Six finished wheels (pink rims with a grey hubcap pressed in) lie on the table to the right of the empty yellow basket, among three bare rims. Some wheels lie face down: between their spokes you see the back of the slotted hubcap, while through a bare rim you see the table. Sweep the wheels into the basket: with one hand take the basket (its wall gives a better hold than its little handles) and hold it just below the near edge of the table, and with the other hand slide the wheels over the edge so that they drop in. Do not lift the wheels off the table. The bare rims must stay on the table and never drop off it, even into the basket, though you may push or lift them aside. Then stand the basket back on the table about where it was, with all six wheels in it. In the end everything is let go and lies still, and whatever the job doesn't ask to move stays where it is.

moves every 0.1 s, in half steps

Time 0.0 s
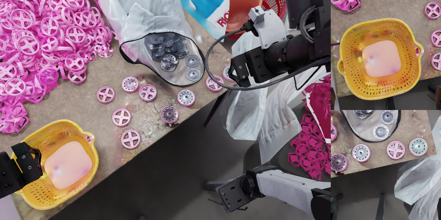C570 R549607317481591538591502542098 L424605260481589542590499544098

L501504498501494498500
L502508496500488496500
L503520490502474492495
L504526484504462488495
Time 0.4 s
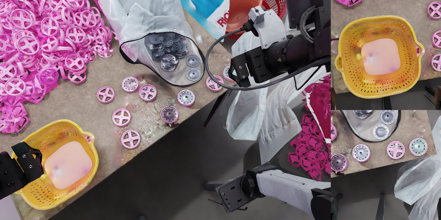C570 R549607317481591538591502542098 L424608259481590539586496550096

L506530480505454487494
L505524482507450486500
L504526484507446486494
L502528483507444486495
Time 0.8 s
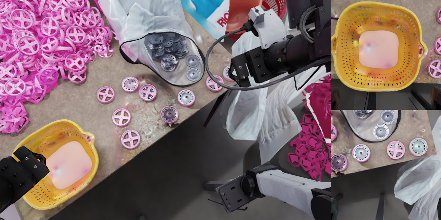C570 R549607317481591538591502542098 L426614256480591535572489569089

L504530484506444485493
L502528483507442486495
L502528483507442486494
L503530481507442486500
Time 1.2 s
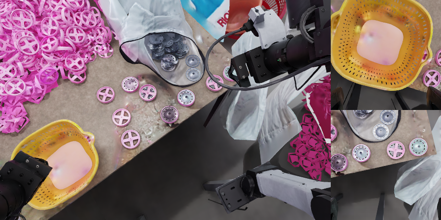C570 R549607317481591538591502542098 L427620253479593531549483585081

L503530481506442485494
L503530481506442485495
L504530480506444485493
L504532480506444485495
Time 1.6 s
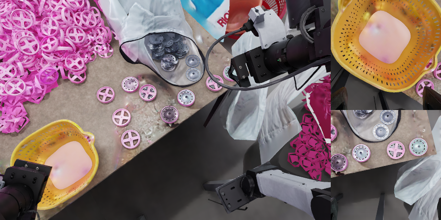C570 R549607317481591538591502542098 L427625250480594526523478595073

L505532478506444485494
L503532477506442485500
L503532477504442484494
L503532477504442484495
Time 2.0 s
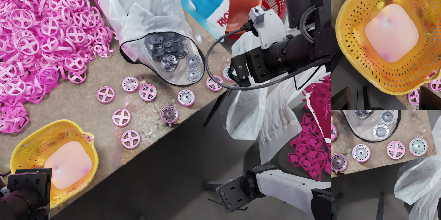C570 R549607317481591538591502542098 L429631248482596523495476597066

L504530480504442484493
L502528479504442484495
L501524480504442484494
L502522483502442483500
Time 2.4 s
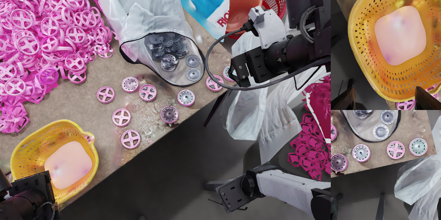C570 R549607317481591538591502542098 L429635246484597520468476592058

L505532482503454486494
L506542480501466489495
L506548480499476493500
L506538485500484496500
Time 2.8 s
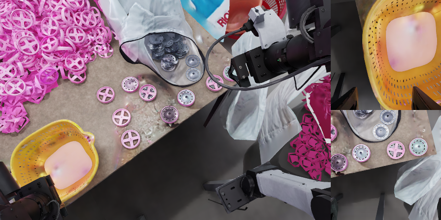C570 R549607317481591538591502542098 L430642243486598517452479585053

L502524492504488497500
L501520494503492499500
L503516495
L504518493
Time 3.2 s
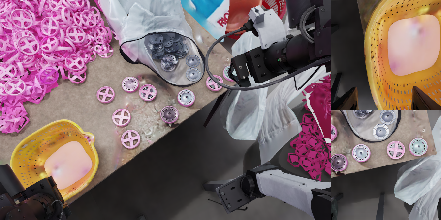C570 R549607317481591538591502542098 L430645243486597517449478583053

L504518493
L505520491
L505518491
L505512491
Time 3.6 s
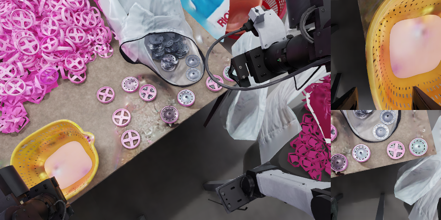C570 R549607317481591538591502542098 L430648243486597517449478583053

L504506493
L504502493
L505504491
L506504489
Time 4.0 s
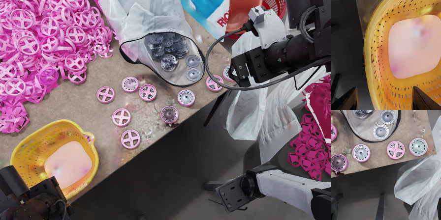C570 R549607317481591538591502542098 L430649243485597518449477583053

L507504490
L507504490
L507504490
L507504490
L507504490
L505502491
L505502491
L504502493
L505502494
L505502494
L505502494
L505502494
L505502494
L505502496
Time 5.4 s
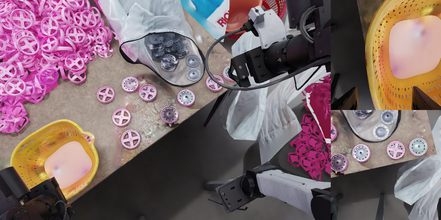C570 R549607317481591538591502542098 L430649243485597518449476582053

L502502496
L502502496
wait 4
L509512505498496499500
L519524510498490499500
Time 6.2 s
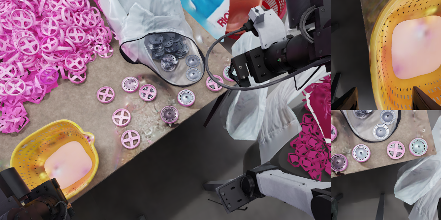C570 R549607317481591538591502542098 L431650242486598517447478582053

L520548513500488500489
L511564517501488503489
L495562518503488506487
L483552523504492509492
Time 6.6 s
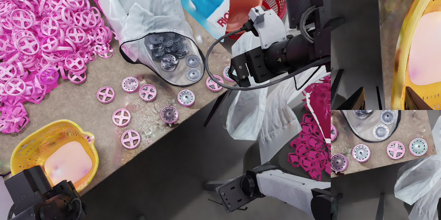C570 R549607317481591538591502542098 L435660242489598514443482580037

L479528523506496510462
L481512519504498509465
L485500515504500509487
L497510496495498502500
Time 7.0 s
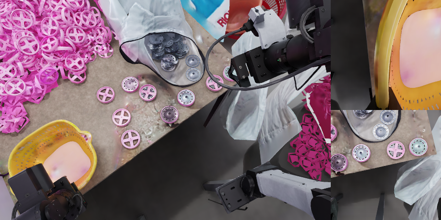C570 R549607317481591538591502542098 L433662245485597519443476579004

L497508496
L497508496
L497498496
L497488496
L497462496
L497438496
L495434502
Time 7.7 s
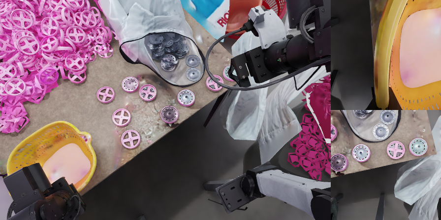C570 R549607317481591538591502542098 L434658244487598516442479579004

L493442505
L496466500
L496478500
L492484503
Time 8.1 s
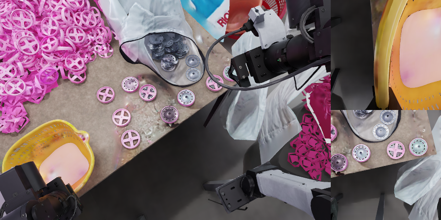C570 R549607317481591538591502542098 L434654243488598515442481579004

L489482508502500505498
L487482511503500506498
L488480514505502507498
L488482514505502507498
L488482514505502507498
L488482514505500507498
L488482514505502507498
L488482514505502507498
L488482514505502507498
L488482514505502507498
L488482514505502507498
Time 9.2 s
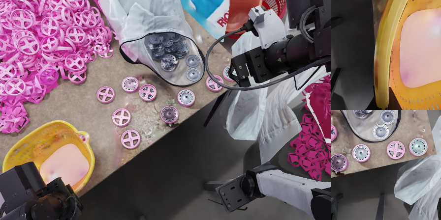C570 R549607317481591538591502542098 L435654243488598514442482579004

L489484512503502506498
L490486511503502506498
L490488511503500506498
L491488509503500506498
L491488509503500506498
L491488509503500506498
L491488509503500506498
L491488509503500506498
L489488508503500506498
L489488508503500506498
L491490509502500505498
L491490509502500505498
L491490509502500505498
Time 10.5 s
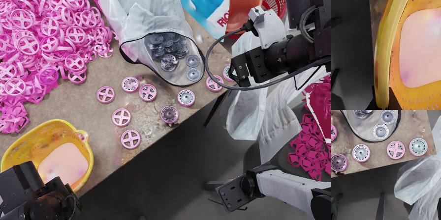C570 R549607317481591538591502542098 L434653244487598515442480579004

L492492507
L492492507
L492492507
L499492506502506505498
L504494505502512505498
L520494501503526504498
L532496494501538503498
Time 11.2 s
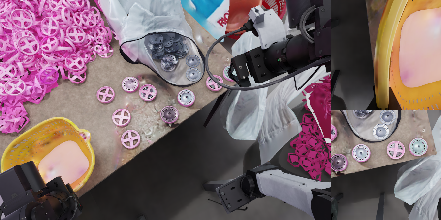C570 R549607317481591538591502542098 L435651244486597517447478582004

L546500490499548502498
L554506488498554499498
L558508488496558498498
L558508488496558498498
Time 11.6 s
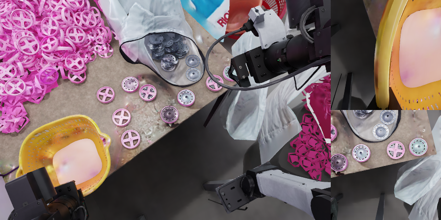C570 R549607317481591538591502542098 L441650243488597521466476591004

L558510488497560496498
L558510485497558496498
L558510485497558496498
L558508488497558496498
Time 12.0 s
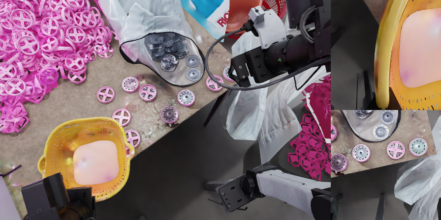C570 R549607317481591538591502542098 L450650241495597523496477597004

L558508488497558496498
L558508488496558498498
L559508486496558498498
L558508485497556496498
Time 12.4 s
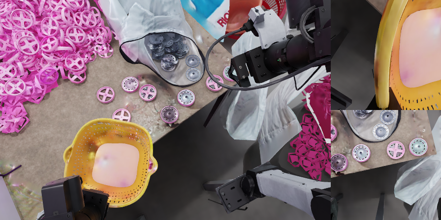C570 R549607317481591538591502542098 L458650240501597523524478594004

L556508484497556496498
L556508484497556496498
R488510505500504500500 L558508485497556496498
R478518511498508499500 L558508485497554496498
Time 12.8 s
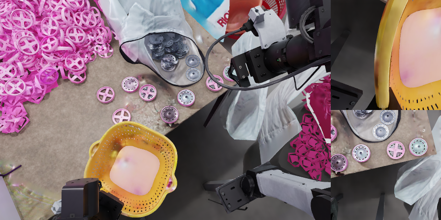C570 R549608317481591538591502541098 L467650238507597521550478584004

R460536520497516501492 L549510488497550496498
R446548530497524501492 L544510489497546496498
R445552537497528501500 L537510490497540496498
R444552543500534500494 L531510492497538496498
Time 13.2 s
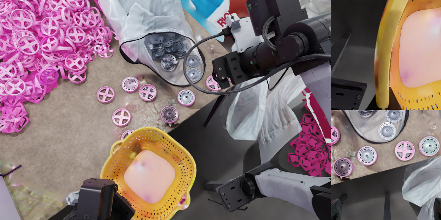C570 R541614319483592535593503538091 L472650237511597519566478572004

R445550545502536501494 L529512493497538496498
R440550545502538501500 L527512492497538496498
R440552545502538501493 L531518492497538496498
R440554545502540501493 L536524492497536496498
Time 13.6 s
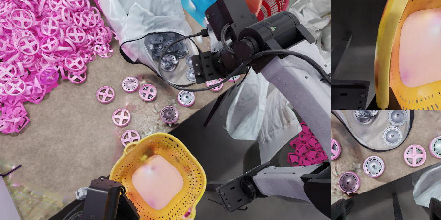C570 R529624325489593535597503523080 L476651235514598517578478558004

R441554544500538500500 L538528493497532496498
R463536532502530501500 L530522500498522495498
R461532531504530500493 L525542504501512494498
R455526535506530501493 L524566506501506494498
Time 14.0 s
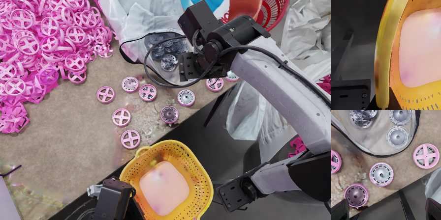C570 R523632328494594533599502512075 L478655234516598514584479551004

R441536539504532500500 L528586503501506494498
R455530535504526500500 L524562510504502493498
R457530534504528500493 L521554520508500493498
R453528534504530500493 L517554524510498494498
